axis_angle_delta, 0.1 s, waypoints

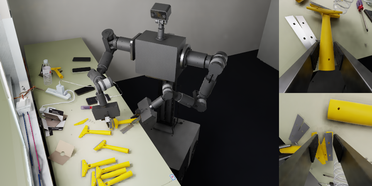R 496 -150 41, -14 16 -98, 45 -87 -20, 29. L 372 -52 23, 28 -67 -69, -77 -59 26, 27. Base. Camera 1701 624 1258, -75 -35 -56, -43 90 0

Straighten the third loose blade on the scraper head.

right position: 0.1 -0.1 -0.1; gripper: 2.9
left position: 0.1 0.1 0.0; rotation: 0.14 -0.98 0.13 0.3; gripper: 1.5
base: 0.0 0.0 0.0
